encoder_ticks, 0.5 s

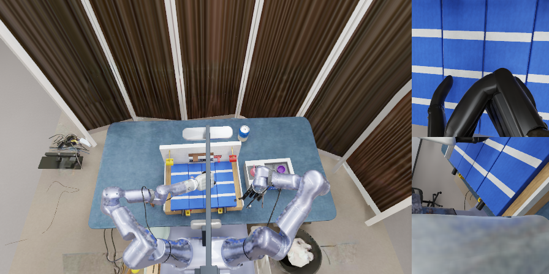R joints 67 -45 33 -120 90 60 -64, 253 -198 183, -18 73 -66, 54 -49 -69, 29, tips -18 94 122, -33 118 145, -31 77 88, -46 80 76, -61 81 63. L joints -50 -83 -35 -108 4 14 151, 362 10 144, 18 15 -97, 8 -99 -14, 85, tips 25 77 132, 41 149 141, 32 81 73, 48 82 65, 64 82 55. Camera -92 9 1389, 51 -2 -86, -3 -100 0
2811,1538,2419,680,3069,2728,1325,29,-18,94,122,-33,118,145,-31,77,88,-46,80,76,-61,81,63,1480,1101,1644,819,2094,2210,3771,85,25,77,132,41,149,141,32,81,73,48,82,65,64,82,55

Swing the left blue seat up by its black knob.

2912,1497,2429,673,2975,2756,1251,35,-18,94,122,-33,118,144,-31,77,88,-46,80,76,-61,81,63,1514,1079,1759,641,2255,2553,3873,92,25,78,131,41,149,141,32,81,73,48,82,65,64,82,55
